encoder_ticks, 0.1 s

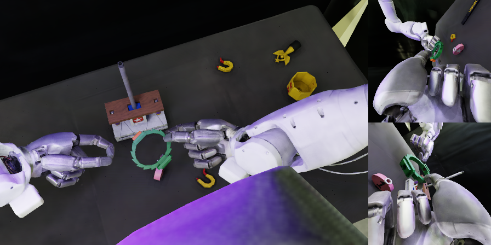R joints 101 -38 -53 106 38 -11 25, 418 -22 133, 30 95 7, -33 4 94, 9, tips -26 -87 195, -22 -101 192, -14 -76 99, 6 -79 90, 22 -88 79. L joints 76 -53 -6 82 -25 38 -8, 413 98 156, -53 -82 -22, 61 -19 -77, 20, tips -43 81 195, -39 108 194, -18 73 100, 1 74 93, 22 80 85. Camera 187 29 789, 35 -14 -93, -37 -93 0
3200,1616,1447,3251,2482,1923,2330,9,-26,-87,195,-22,-101,192,-14,-76,99,6,-79,90,22,-88,79,2915,1440,1974,2978,1763,2475,1955,20,-43,81,195,-39,108,194,-18,73,100,1,74,93,22,80,85

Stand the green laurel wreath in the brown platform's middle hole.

3199,1615,1450,3252,2481,1922,2330,0,-26,-87,195,-22,-101,192,-14,-76,99,6,-79,90,22,-88,79,2909,1437,1967,2975,1851,2452,1892,23,-43,81,195,-39,108,194,-18,73,100,1,74,93,22,80,85
